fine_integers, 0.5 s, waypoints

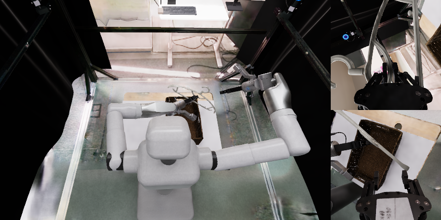R 437 -361 413, 35 48 -80, 43 -84 -31, 45. L 486 -212 271, 56 -77 -31, 6 41 -91, 11. Camera -178 34 1276, 49 -3 -87, -1 -100 2
43735,-36073,41321,-25893,-4991,-6360,4508,48601,-21245,27056,-3655,21587,-14228,1084

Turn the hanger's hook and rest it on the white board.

44034,-36677,42635,-25802,-5105,-6235,4510,49501,-24932,28104,-1074,21643,-13739,0
